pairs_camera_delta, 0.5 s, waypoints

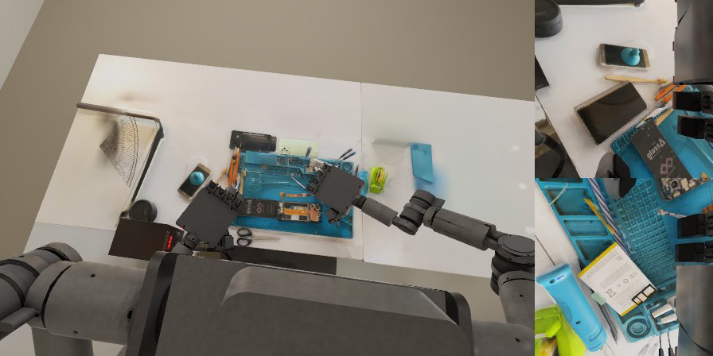R 232 87 1018, 33 31 89, 16 91 -37, 71, tips -106 -35 153, -140 -108 149, -120 -131 151, -51 -80 42, -35 -101 41. L -150 125 888, -25 19 95, -10 -98 17, 76, tips -107 43 150, -142 125 146, -117 143 148, -47 84 40, -29 104 40. Camera 1035, 0 -30 -96

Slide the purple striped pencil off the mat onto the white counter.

R: position x=+3 y=+10 z=-21 rotation rx=-1.3 ry=+0.3 rz=+6.2 grip=-1 index index_x=+0 index_y=+0 index_z=+0 middle middle_x=-1 middle_y=-1 middle_z=+1 little little_x=+0 little_y=+0 little_z=-1 | L: position x=-1 y=+1 z=+2 rotation rx=+0.0 ry=+0.1 rz=+0.0 grip=-1 thumb thumb_x=+0 thumb_y=+0 thumb_z=+0 index index_x=+0 index_y=+0 index_z=+0 middle middle_x=+0 middle_y=+0 middle_z=+0 ring ring_x=+0 ring_y=+0 ring_z=+0 little little_x=+0 little_y=+0 little_z=+0
